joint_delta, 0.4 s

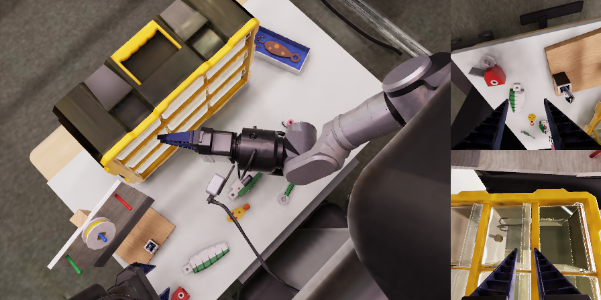R joints -30 -21 79 -60 110 47 -28, 398 44 197, 74 67 -7, 5 5 100, 27. L joints -15 66 -54 -97 73 42 -14, 205 262 87, -1 -28 -96, 98 -18 4, 55. Camera 178 82 1016, 14 -14 -98, -71 -71 0

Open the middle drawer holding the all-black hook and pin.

R500501500504501501503473 L500500500500500500500501
